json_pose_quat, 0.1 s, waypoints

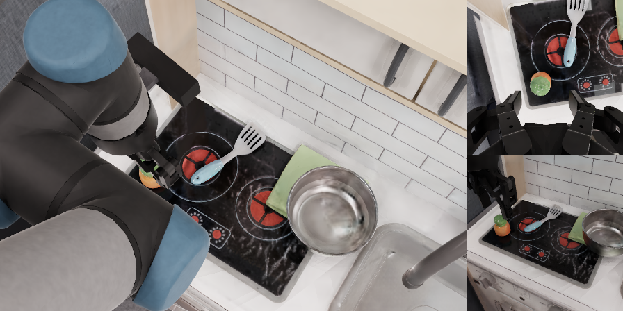R 348 122 85, 9 -2 -100, -17 -99 0, 60. Camera 155 -139 771, 34 23 -91, 55 -84 0
{"arm": {"position": [0.348, 0.122, 0.085], "rotation": [0.006, 0.995, -0.084, 0.045], "gripper": 0.060}}

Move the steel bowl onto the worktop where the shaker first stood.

{"arm": {"position": [0.379, 0.016, 0.096], "rotation": [0.026, 0.996, -0.055, 0.059], "gripper": 0.040}}
